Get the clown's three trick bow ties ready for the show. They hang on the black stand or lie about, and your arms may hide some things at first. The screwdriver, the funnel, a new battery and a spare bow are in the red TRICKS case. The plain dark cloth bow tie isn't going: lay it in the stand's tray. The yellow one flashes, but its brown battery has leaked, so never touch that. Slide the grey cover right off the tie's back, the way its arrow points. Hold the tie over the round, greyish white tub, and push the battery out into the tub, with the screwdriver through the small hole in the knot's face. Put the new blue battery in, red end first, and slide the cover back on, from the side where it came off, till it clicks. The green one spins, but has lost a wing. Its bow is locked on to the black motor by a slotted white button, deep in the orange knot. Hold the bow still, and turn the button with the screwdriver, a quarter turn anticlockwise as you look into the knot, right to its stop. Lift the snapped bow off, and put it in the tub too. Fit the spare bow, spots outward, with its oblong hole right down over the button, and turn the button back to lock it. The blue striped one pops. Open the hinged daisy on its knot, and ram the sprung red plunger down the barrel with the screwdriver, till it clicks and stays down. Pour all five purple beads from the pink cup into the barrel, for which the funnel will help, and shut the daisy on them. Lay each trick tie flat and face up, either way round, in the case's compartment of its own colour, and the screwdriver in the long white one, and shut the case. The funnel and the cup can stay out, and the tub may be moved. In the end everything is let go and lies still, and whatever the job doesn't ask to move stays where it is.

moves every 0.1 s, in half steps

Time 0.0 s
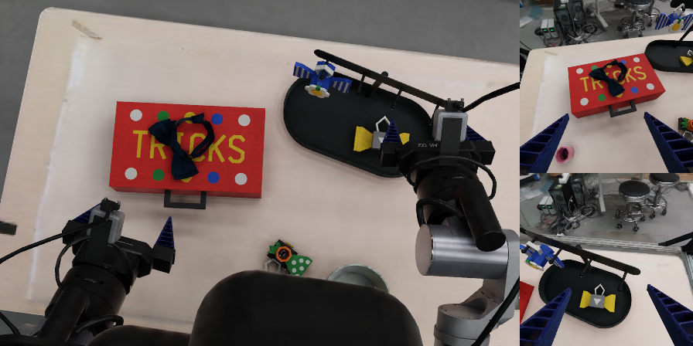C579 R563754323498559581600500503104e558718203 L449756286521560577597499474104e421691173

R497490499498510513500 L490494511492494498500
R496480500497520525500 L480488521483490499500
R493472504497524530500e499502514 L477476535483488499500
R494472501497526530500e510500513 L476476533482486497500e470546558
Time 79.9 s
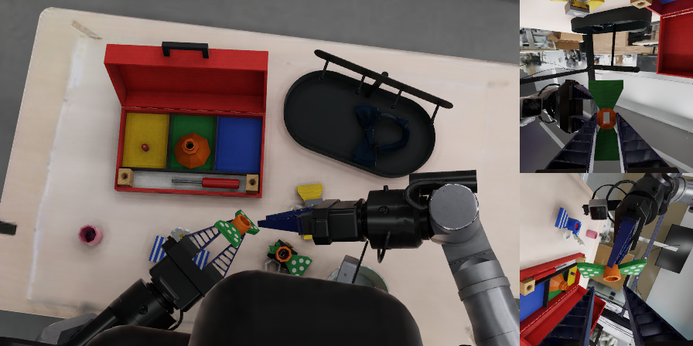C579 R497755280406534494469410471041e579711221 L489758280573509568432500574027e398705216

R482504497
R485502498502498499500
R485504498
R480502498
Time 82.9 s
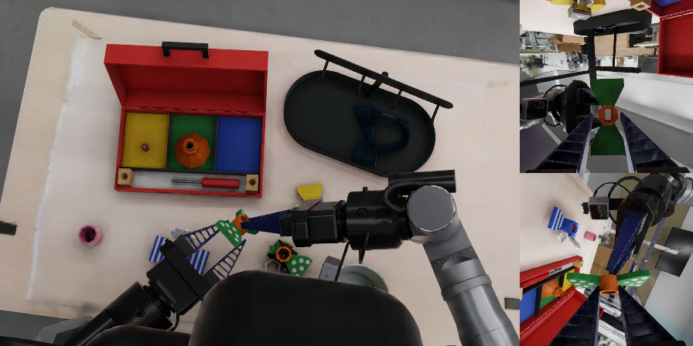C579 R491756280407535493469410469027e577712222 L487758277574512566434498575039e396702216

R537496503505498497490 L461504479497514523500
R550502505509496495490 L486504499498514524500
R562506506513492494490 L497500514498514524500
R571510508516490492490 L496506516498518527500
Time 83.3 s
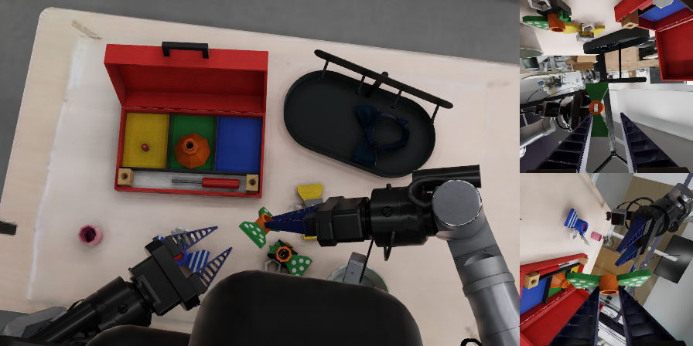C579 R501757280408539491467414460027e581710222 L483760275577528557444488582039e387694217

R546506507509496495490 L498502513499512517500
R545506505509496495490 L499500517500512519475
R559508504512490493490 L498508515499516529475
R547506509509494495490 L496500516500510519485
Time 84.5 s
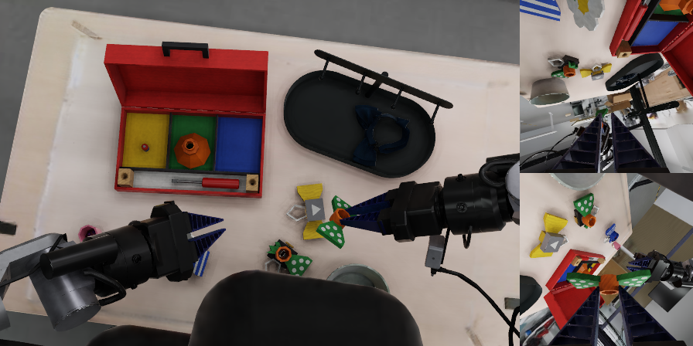C579 R532761283416553490465432436027e591703228 L482766281567567532481474595015e382688230

R546506507509496495490 L500498519500512519500
R542508503509494495490 L503498520502514518500
R556514499515490493490 L495510515499518529500
R568520496517490490490 L499504522500520531500e520510556
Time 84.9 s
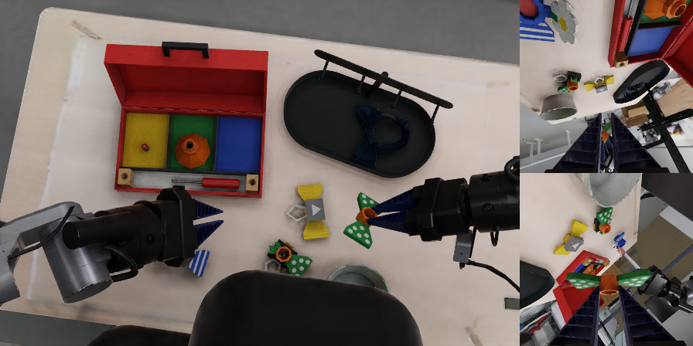C579 R543764284419558490466441427027e594700230 L481767285557578524497473596015e384688239

R563524492517490490490 L502504518499520529500
R555526487517490490490 L503504520499522529500
R551526483517490490490 L502504518499522529500
R544528480517490490490 L500504519501522528500
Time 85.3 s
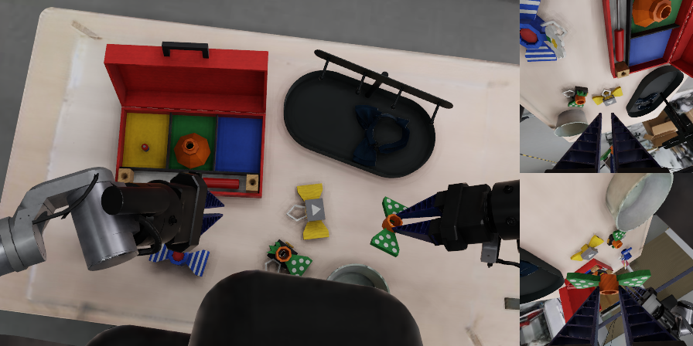C579 R554769281424565492469454417027e596698229 L481768288542589515517476596015e390690251

R542530477515490491490 L500506519500522526500
R537534473515490491490 L498506520501522525500
R536536471517490490490 L497506518500522523500
R530538465518490491490 L496506516500522523500
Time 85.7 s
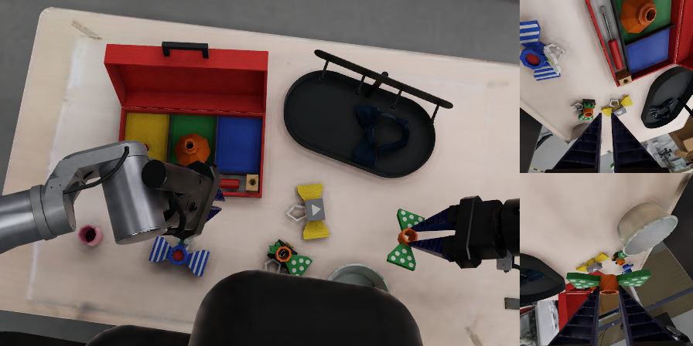C579 R561776276430571495473468409027e598698224 L480770291528596509536481591015e398691262

R529538463518490491490 L495506519502520522500e542506538
R529540459517490490490 L499504517503522520500e539506533
R528538462517490490490 L498504515502522518500
R515522474510494494490 L497502511500512512500
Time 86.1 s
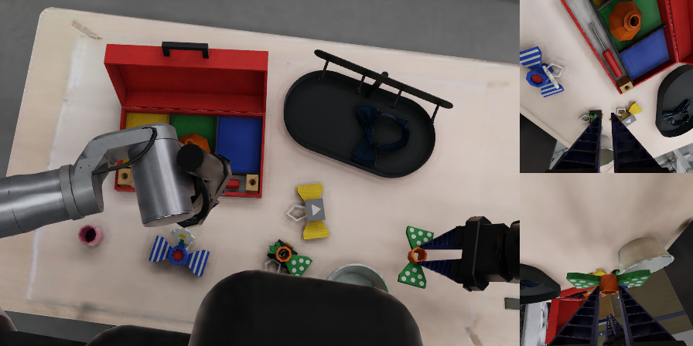C579 R566783269435576500478481404027e598698217 L480771293516598507552486584015e405691269

R513520478509494495490 L497502511500514512500
R515524479513492494490 L497504511501518513500
R517526473510494494490 L499502514503518512500
R508516483505498497490 L497502507500510507500
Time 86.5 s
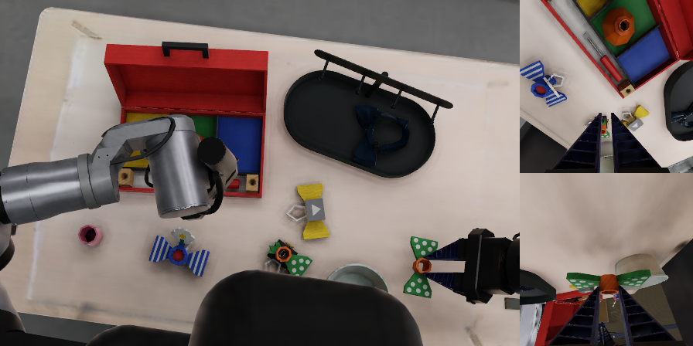C579 R569788265438578502482489402027e598699213 L479771295509599506562490578015e410691273

R507512489505498497490 L497502507499510505500
R508512490505496497490 L497502507500512507500
R508512486503496498490 L500500507501510506500
R505510490503498498490 L499500505500508504500
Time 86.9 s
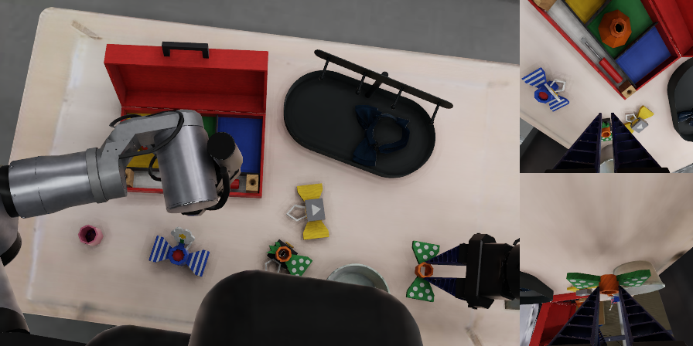C579 R571790263439579504485493401027e598699211 L479772296505600506568492573015e412690275

R504510491 L498500504500506504500
R504508491503498498490 L499500505500506504500
R505508492 L499502505500508504500
R504508491503498498490 L499500505502506503500
